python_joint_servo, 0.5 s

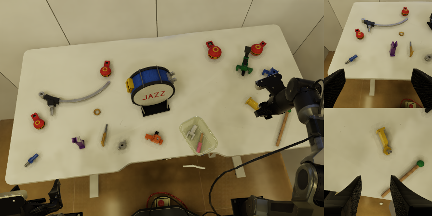R joints -17 89 -62 1 56 -38, 306 -394 133, 20 -4 -98, 30 -95 10, 44. L joints 4 -2 -26 0 67 0, 98 316 202, 81 8 -59, 8 -100 -2, 100. Camera -7 -15 868, 43 -3 -90, -7 -100 -1
right.servo_j([-0.290, 1.548, -1.080, 0.020, 0.985, -0.659])
right.gripper.move(0.044)
left.servo_j([0.076, -0.043, -0.461, 0.001, 1.172, -0.008])
left.gripper.move(0.100)

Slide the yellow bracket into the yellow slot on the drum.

right.servo_j([-0.337, 1.771, -1.215, 0.134, 0.956, -1.013])
